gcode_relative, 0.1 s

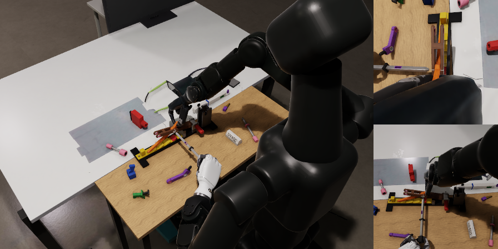R 477 66 82, -18 45 -87, 98 5 -18, 9, tips -30 92 168, -32 128 174, -33 99 117, -52 101 114, -69 103 109. L 296 78 65, 88 -26 -40, -4 -88 47, 15, tips -7 92 172, -7 131 183, 6 98 122, 25 101 123, 44 103 122. Camera -267 552 1054, 55 -39 -74, -58 -81 0

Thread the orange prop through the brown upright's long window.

T1 G91 G1 X0.0 Y0.0 Z0.0 A0.0 B0.0 C0.0 S0.0
T2 G91 G1 X1.1 Y-0.5 Z-1.3 A0.0 B0.0 C0.0 S0.0
